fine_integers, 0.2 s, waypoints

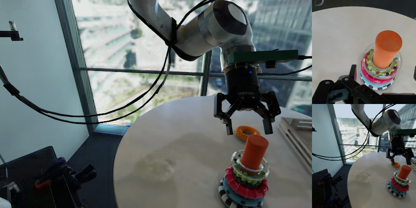R 582 -313 174, -42 -54 -73, -78 63 -3, 88. Camera 204 -434 436, 54 70 -47, 79 -62 -1
58158,-31304,17445,10372,-22070,4405,8758

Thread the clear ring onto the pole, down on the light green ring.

57777,-30881,17438,10447,-22026,3937,8760
